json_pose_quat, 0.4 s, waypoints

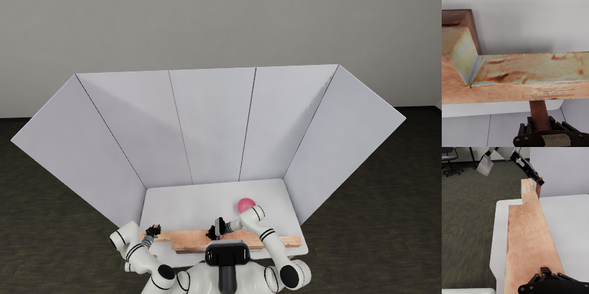R 281 93 157, 1 72 -70, 100 -2 0, 0. L 339 427 184, 74 -1 -67, 2 100 0, 30. Camera -77 34 1421, 66 -4 -75, -5 -100 1
{"right": {"position": [0.281, 0.093, 0.157], "rotation": [0.273, -0.658, -0.644, -0.278], "gripper": 0.000}, "left": {"position": [0.339, 0.427, 0.184], "rotation": [0.405, 0.011, 0.914, -0.003], "gripper": 0.030}}

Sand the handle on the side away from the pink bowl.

{"right": {"position": [0.281, 0.090, 0.154], "rotation": [0.269, -0.659, -0.645, -0.278]}, "left": {"position": [0.339, 0.399, 0.184], "rotation": [0.420, 0.011, 0.908, -0.003], "gripper": 0.000}}
